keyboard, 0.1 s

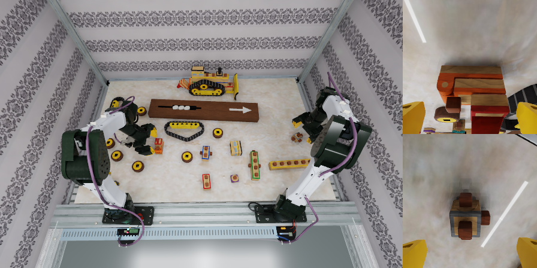R 459 780 443, 0 100 0, 44 0 -90, 76. L -231 793 400, 44 90 -1, 2 1 100, 77. Camera 848, -1 87 49, 100 1 0

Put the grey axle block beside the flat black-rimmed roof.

-
